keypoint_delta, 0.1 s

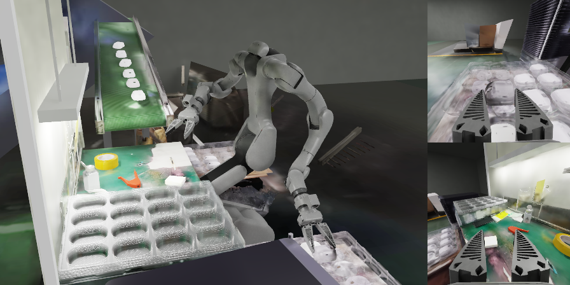R -177 605 1770, -37 37 -85, -91 1 40, 87. L 441 945 1357, 23 51 -83, -97 1 -26, 84. Camera 1064, 0 34 94, 100 0 0

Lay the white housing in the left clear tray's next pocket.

R500500500504500498496500502 L499510498504499501496501499
